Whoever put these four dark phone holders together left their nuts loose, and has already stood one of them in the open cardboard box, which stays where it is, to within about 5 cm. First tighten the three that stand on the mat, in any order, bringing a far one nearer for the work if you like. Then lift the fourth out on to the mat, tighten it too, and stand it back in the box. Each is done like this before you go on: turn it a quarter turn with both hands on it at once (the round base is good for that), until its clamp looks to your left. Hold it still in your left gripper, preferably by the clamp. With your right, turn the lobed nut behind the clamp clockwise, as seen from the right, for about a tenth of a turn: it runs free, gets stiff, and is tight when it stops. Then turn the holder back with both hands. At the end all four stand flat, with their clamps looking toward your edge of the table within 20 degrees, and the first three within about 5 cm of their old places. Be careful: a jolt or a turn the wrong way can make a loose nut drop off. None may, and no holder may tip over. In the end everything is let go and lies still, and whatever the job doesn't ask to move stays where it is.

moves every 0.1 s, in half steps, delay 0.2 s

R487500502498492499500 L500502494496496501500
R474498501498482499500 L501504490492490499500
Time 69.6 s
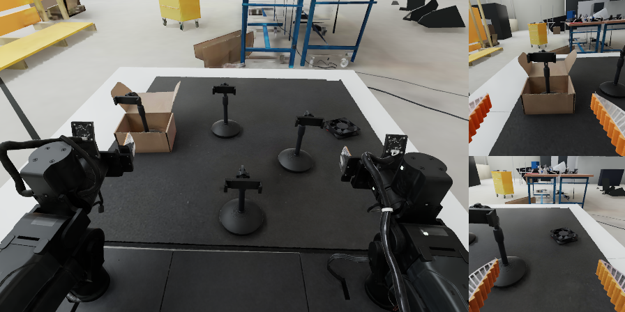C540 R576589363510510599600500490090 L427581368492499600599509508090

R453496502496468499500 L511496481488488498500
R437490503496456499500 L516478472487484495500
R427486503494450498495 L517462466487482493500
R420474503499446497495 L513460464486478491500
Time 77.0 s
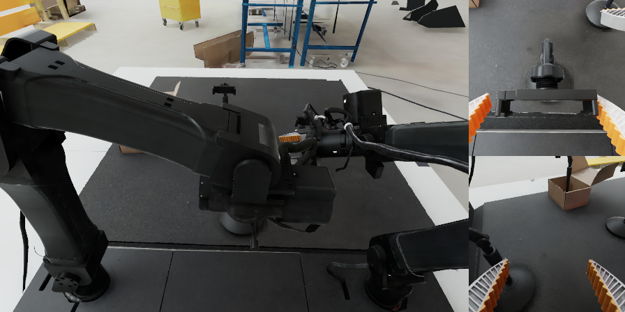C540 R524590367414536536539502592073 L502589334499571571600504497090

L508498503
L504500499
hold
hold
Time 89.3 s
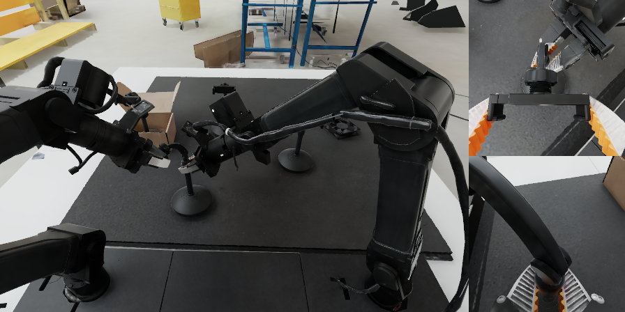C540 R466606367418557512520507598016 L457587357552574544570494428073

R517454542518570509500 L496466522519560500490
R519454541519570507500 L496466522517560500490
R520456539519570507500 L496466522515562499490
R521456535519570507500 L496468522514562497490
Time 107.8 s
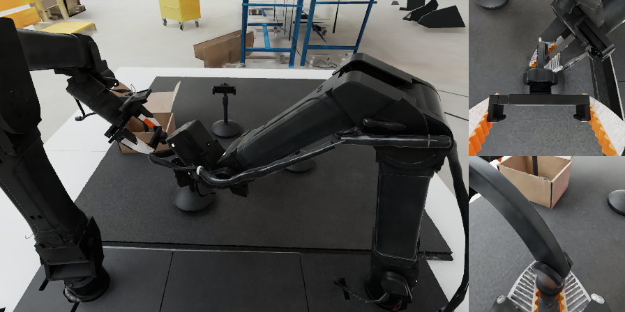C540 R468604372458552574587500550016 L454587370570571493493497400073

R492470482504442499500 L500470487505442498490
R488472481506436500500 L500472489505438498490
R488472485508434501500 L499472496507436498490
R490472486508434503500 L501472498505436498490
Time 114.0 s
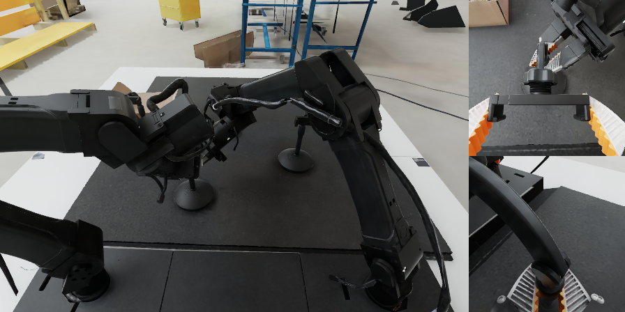C540 R467606367424550458452501588022 L469589353504571570600501493073

R506480532514512507510 L491502497
R517464542519520511519 L492502499
R528444552523528513514 L492500499
R532430554527532514516 L495498502503498497490
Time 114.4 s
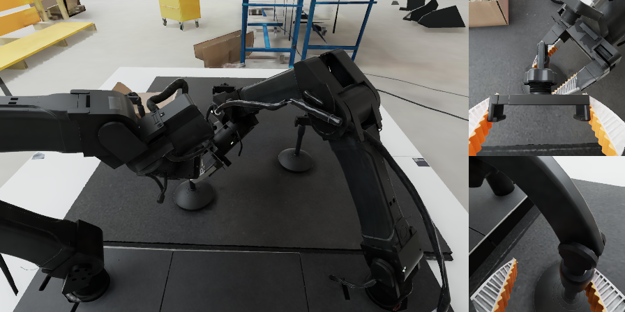C540 R471609364427550454455514588061 L469589353504571570600501493073

R527424556533532514509 L496494505506498496490
R513434553538526513508 L496482505506498496490
R503444552538520513500 L495470502506498496490
R492456552538514513500 L494456500504498499490
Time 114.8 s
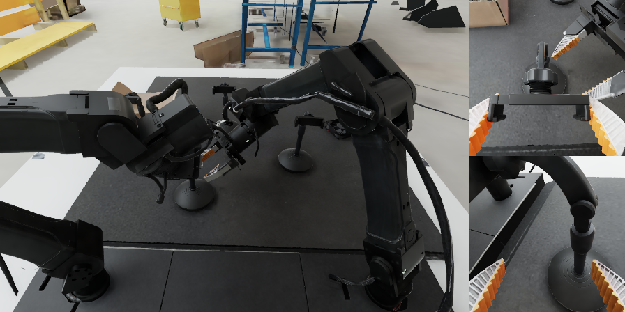C540 R480605364422550463468519593081 L469589353505571571600501493073

R488462551536508513500 L492446499502498501490
R484462550538506513500 L491436501
R484460550538504513500 L493434502503496497490
R484462550538504513500 L498438506506496494490
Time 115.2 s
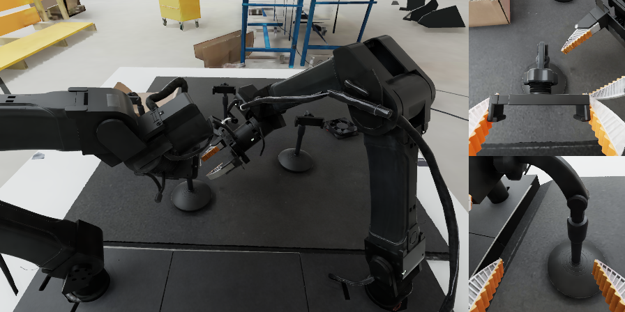C540 R481603365420550467473520594083 L468588353503572569600503493073

R485462548538504513500 L501438509509496493490
R484462545536502513500 L502438511510496491490
R483466536532502511500 L502434511512496491490
R485476531524500511500 L504432512512496490490
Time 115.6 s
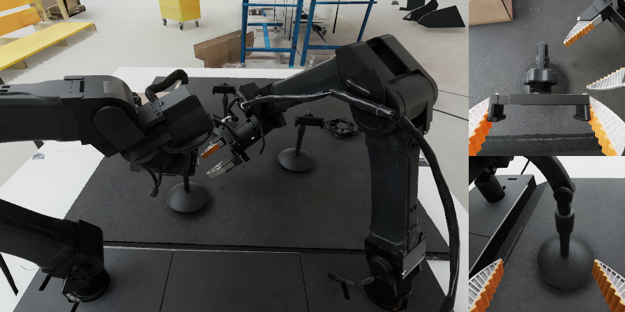C540 R481602366420551470474515595083 L467586351501575566600505492073

R485484524518500509500 L503434514512494490490
R488488517513498507500 L502442513512494490490
R492490512509498505500 L502448513512494490490
R494494506505498504500 L502450513512496490490
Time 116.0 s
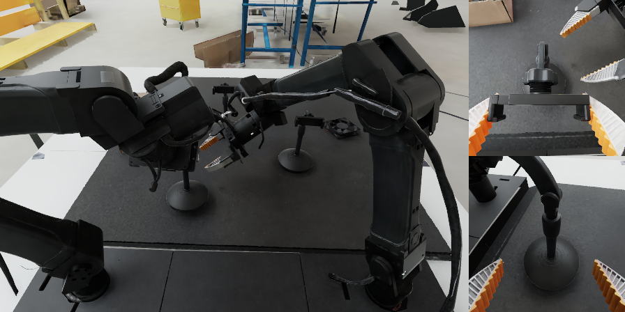C540 R480599370418551475475506597083 L468583351502575566600505492073

L502450513512496490490
L503450514512496490490
R501504498 L502454511512496490490
R501504496 L499468510511496493490
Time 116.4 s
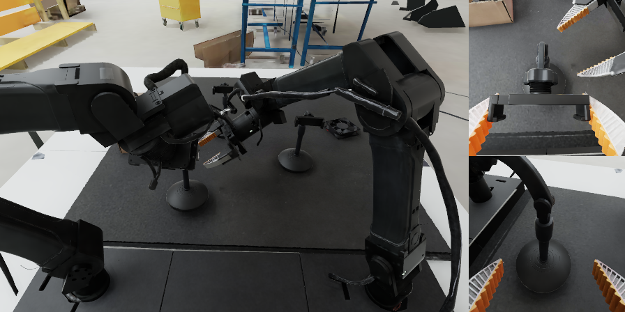C540 R479598371417551477474501597083 L468582351502575566600504492073

R501504496 L495480507510496497490
R501504496 L494488506507496498490
R501504496 L494490504505498498490
R501504496 L497492503
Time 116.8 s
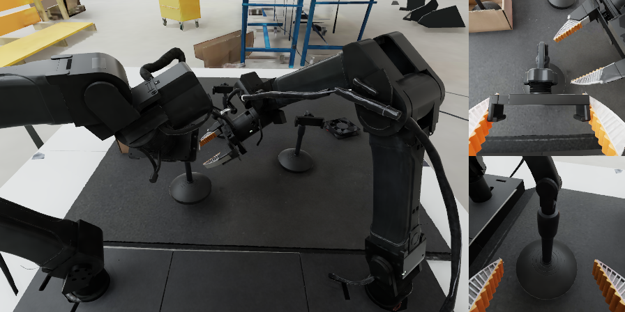C540 R479598371417551477474501597083 L469578353503573568600502493073

R501504498 L500496500
R501504498
R501504498
R501504498
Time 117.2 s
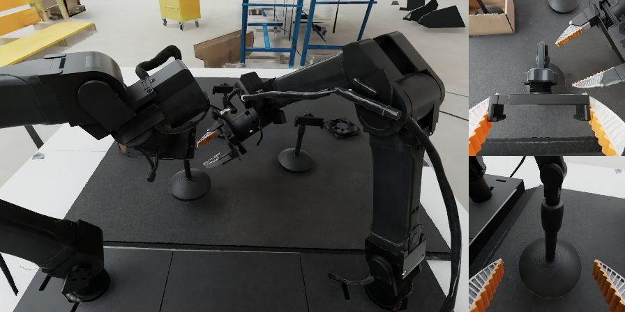C540 R479598371417551477474501597083 L468577353504572570600501494073

R501504498
R501504498
R501504498
R501504498
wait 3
R516498497499508502500
R534492495501514504500
R560488486498522506500 L502500501
R574468482503526510500
R573452486509528512500
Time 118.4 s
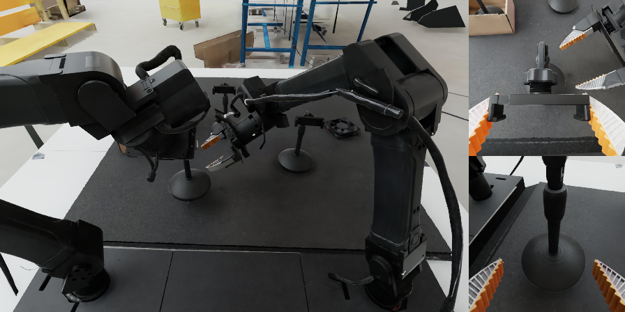C540 R483601370417551478477505597083 L468577353503572570600501494073

R572454488510528512500 L514500503
R574466488507528511500 L524500504
R581476487505528510500 L533498508501498498490
R559480489505520510500 L530498506
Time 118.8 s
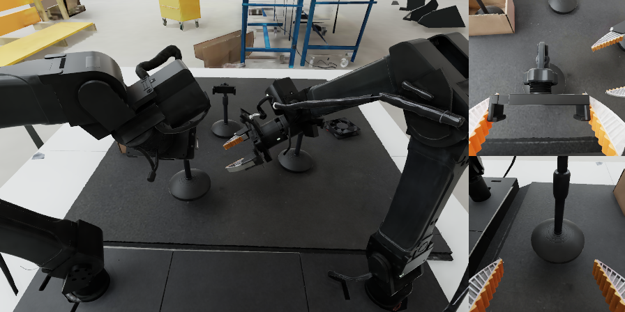C540 R496597367413548491491504600083 L468577353503572570600501494073

R560480492505520510495 L542498507
R565484491505522510495 L557496508504498495490
R579488488505526510500 L571496509504496495490
R561486490506520508500 L557496508504496495490
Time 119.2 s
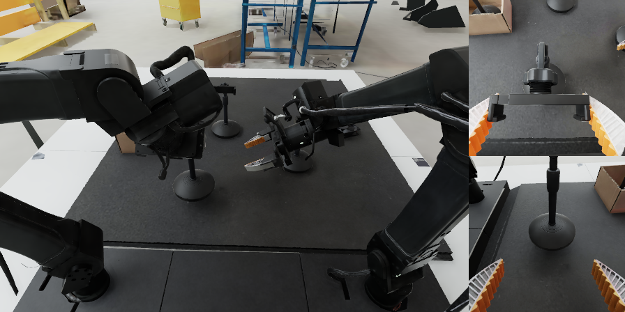C540 R508596367411545502504504600080 L472577354502573569600502494073

R558486493508518507500 L557496501504496495490
R565492496508520507500 L560496494504496495490
R581500493506524508500 L572498488
R560498492506518506500 L551502488
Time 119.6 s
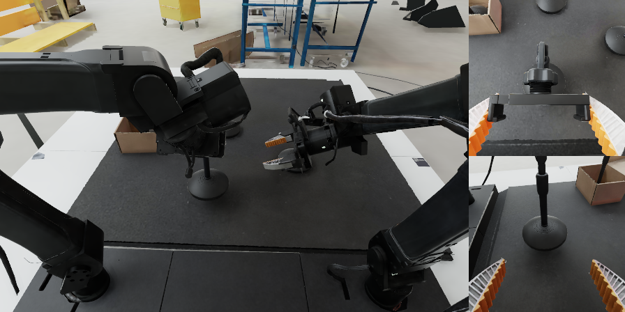C540 R520595367410542514518504598079 L482577354503572569600501494073

R555502490504516506500 L534504482501494503490
R559504489505516504500 L523502476502494505490
R577508493504522506500 L526502469502496507490
R557506490505516504500 L514506473501496509490
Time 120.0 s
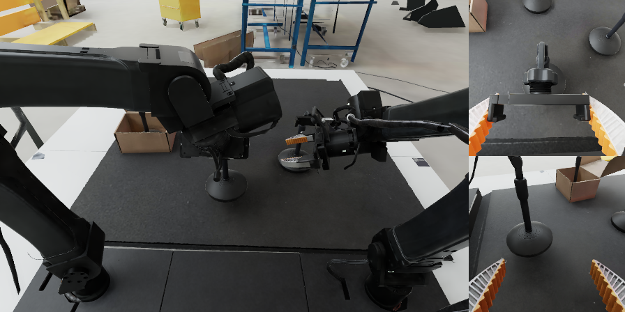C540 R532595369412538528531501595079 L492576352505572569600498494073

R550508490505516504495 L502508477501496509490
R555510494505516504495 L494506476502494511490
R571512502504522506500 L494506475502496511490
R554512498502518505500 L493506478502496511490
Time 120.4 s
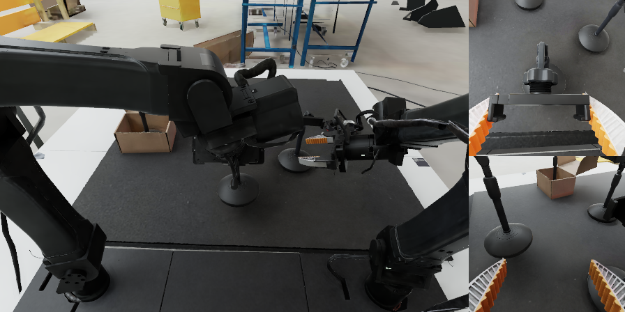C540 R544595372416536540543500590076 L498576348507572569600495494073

R549518499500516506500 L494512475503496510490
R556518503502518507500 L499516468502496511490
R569522508502522507500 L503520461504498512490
R553518506502518505500 L501518468502498511490
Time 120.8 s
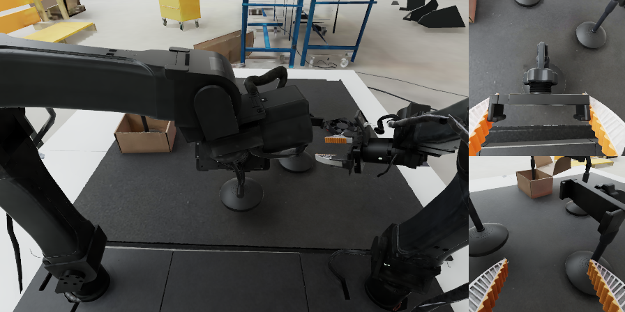C540 R555596374421533552554499584075 L500576344508572569600495495073

R549512507506516502500 L494526476505496510490
R547508511508514501500 L489530483504496512490
R549510511506516502500 L489536483504498512490
R543508511506514502500 L488540485505498515490
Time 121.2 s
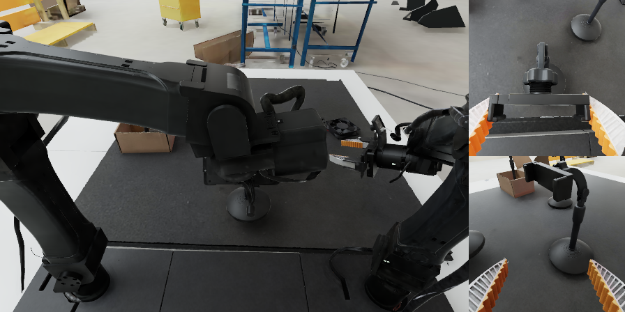C540 R566599376427531561564502577075 L504579338509572569600493494073

R529502508506510500500 L484538490505498515490
R523500506504508499495 L483540494505498517490
R521502506504508501495 L482540498505500517490
R520502505501508503500 L483540500505500515490
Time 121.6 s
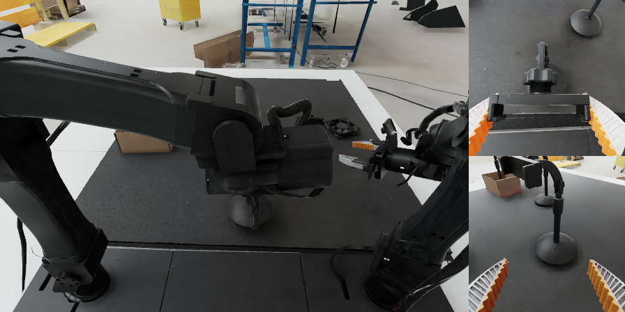C540 R573601378431529566570501572074 L504581336509572568600493495073

R518502504501506503500 L484540498505500515490
R511500504 L485536499505500515490
R508500503 L484536498505500515490
R503496503 L481538500505500517490
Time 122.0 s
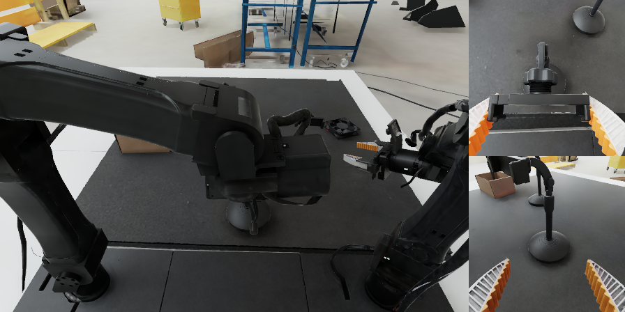C540 R576602378434529569572502569070 L504584336508573568600494495073

R501494503 L478538501505500517490
R501492503 L478532501505502517490
R501492503 L480528501505502515490
R501494503 L481524500505502515490
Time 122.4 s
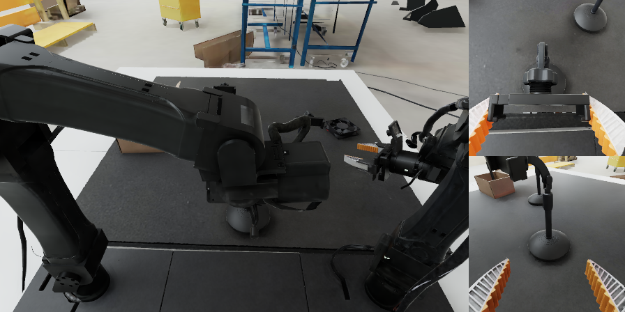C540 R577603378434529569573503569070 L504586335507573568600495495073

R501494503 L481522500505500515490
R502494501 L480520501505500515490
R500496500 L478520501505500515490
R500496500 L483518500505500515490
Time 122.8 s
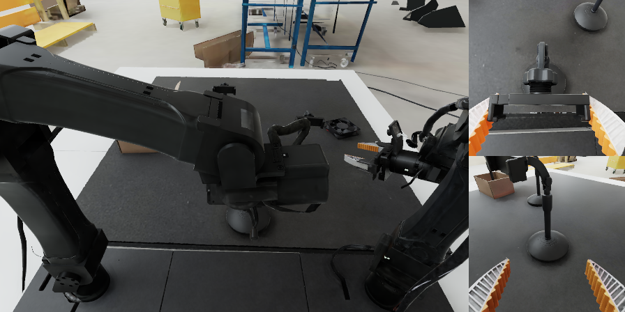C540 R577602379434528569573502569070 L504587335507573568600495495073

L487512502505500510490
L489508500501500509490
L487506500498500506490
L490506499498500506490
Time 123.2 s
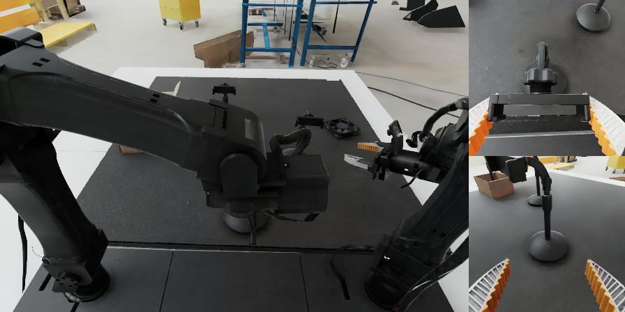C540 R577602379434528569573502569070 L503588336505570571600498494073

L490506499498500506490
L490506499496500505490
L491506497496500505490
L492506497
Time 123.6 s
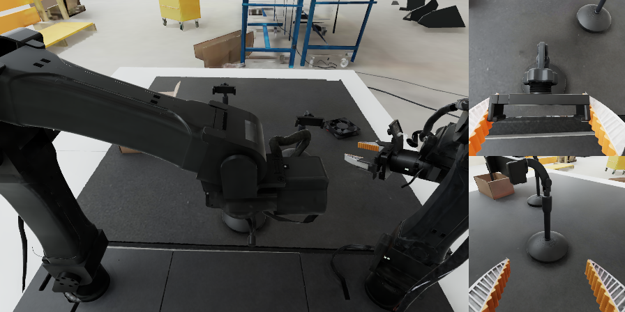C540 R577602379434528570573502569070 L503589336505570571600499494073

L492504497
L492504497
L492504497
L494504498
L497504497
L499504497
L499504496
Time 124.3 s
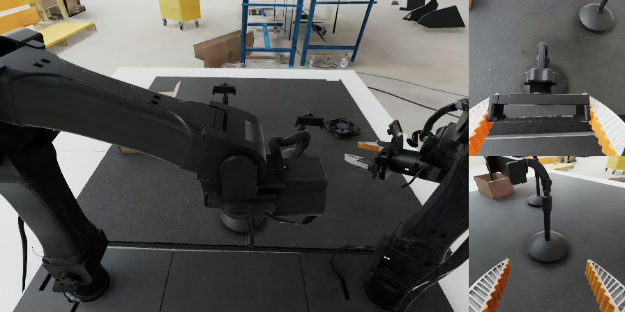C540 R577602379434528570573502569070 L502589336504570571600500494073

L499504496497500501514
L499504496
L499504497
L504502499499500497489
L509500499499500496489
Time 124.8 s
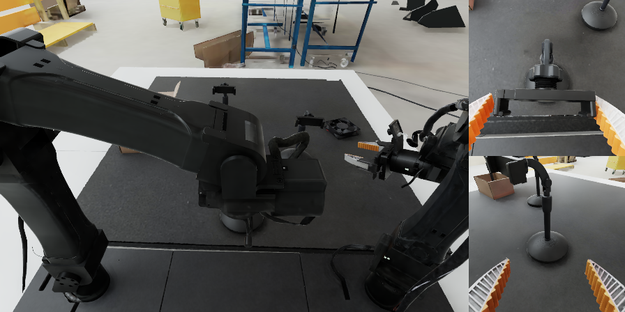C540 R577602379434528570573502569070 L501589336503571571600502494085

L509500499499500496494
L508498501
L508498501
L508498501
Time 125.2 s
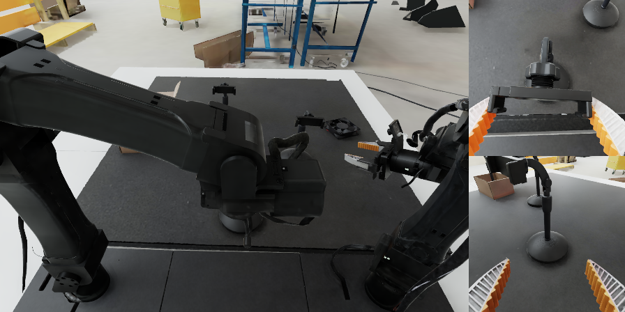C540 R577602379434528570573502569070 L501589335502571570600503494075

L508498501
L508498501
L508498501
L509498499
L506498500
L503498499501500498515
L500498500500500500515
L496482499501500503508
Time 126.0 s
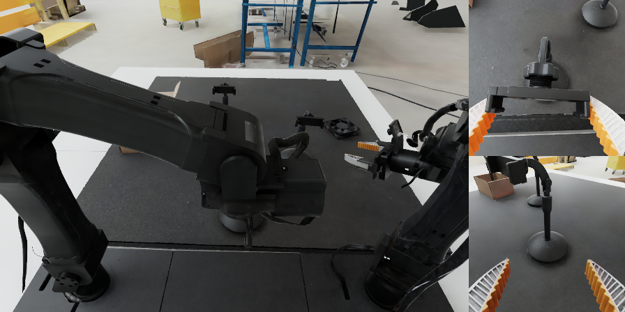C540 R577602379434528570573502569070 L502589335503571570600502494078

L493464495
L502432501503502503500
L504408506503504503500
L507428534507506505500
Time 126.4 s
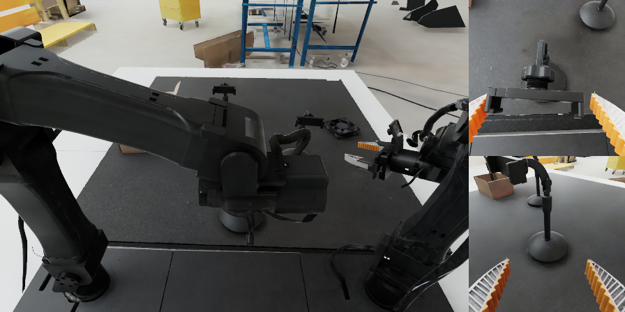C540 R577602379434528570573502569070 L503587335504571570600500494089

L507460562510506508500
L506488583513506511500
L512488568513506507500
L528490565516506504500
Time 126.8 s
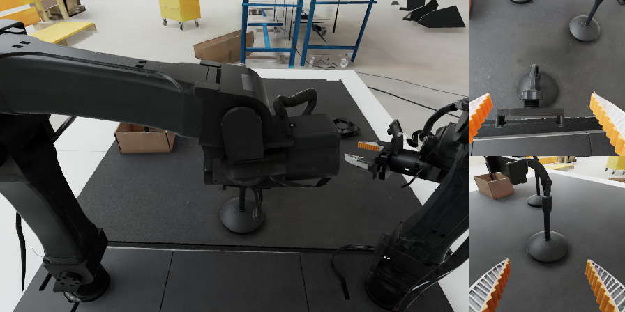C540 R577602379434528570573502569070 L505577340506571571600498493089

L537492569516506504500
L544494579518504502500
L554488585519502500500
L567478581520502497500
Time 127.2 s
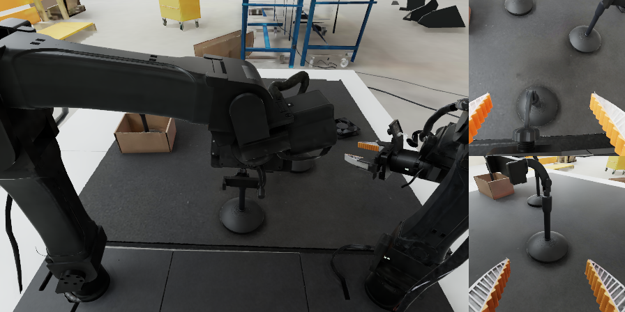C540 R577602379434528570573502569070 L508578350506569573600501491089

L571474574521502495500
L572476572520502497500
L572478571520502497500
L573476569520502497500
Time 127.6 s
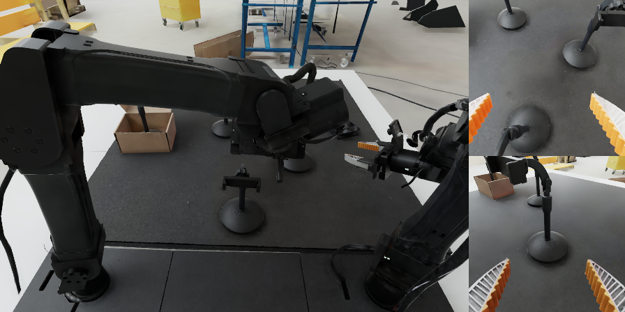C540 R577602379434528570573502569070 L517579361506565576600502491089

L574478567520500497500
L576478567518500498500
L573478564518500498500
L547480547515498499500
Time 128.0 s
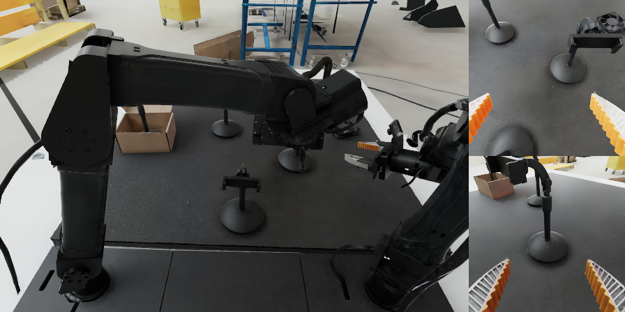C540 R577602379434528570573502569070 L528579369507560579599503489089

L537482539513498498500
L534482536513498498500
L537482539514498497500
L531486537513496498500
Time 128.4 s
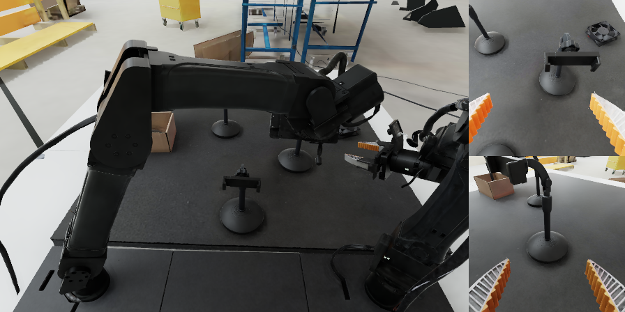C540 R577602379434528570573502569070 L537579375508557582599503488089

L526488535511496498500
L520486528510496497500
L515486524509496499500
L515484524510496497500
